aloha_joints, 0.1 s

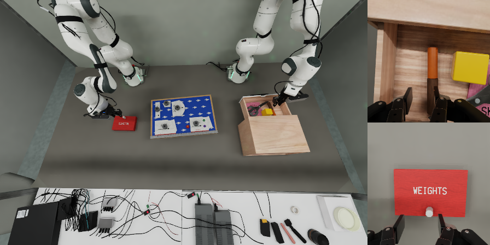R joints 11 -6 -14 -145 1 141 -1, 455 -534 162, 2 4 -100, -1 -100 -4, 55. L joints -2 -20 32 -159 15 153 7, 387 711 182, 21 5 -98, 17 -99 -1, 37. Camera 833 38 1054, -33 -4 -94, 0 100 -4
[-0.031, -0.353, 0.558, -2.777, 0.266, 2.664, 0.115, 0.42, 0.193, -0.109, -0.241, -2.535, 0.014, 2.452, -0.024, 0.62]

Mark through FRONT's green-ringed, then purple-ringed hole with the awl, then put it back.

[0.016, -0.410, 0.572, -2.951, 0.329, 2.914, 0.123, 0.41, 0.192, -0.194, -0.201, -2.365, -0.049, 2.181, 0.065, 0.62]
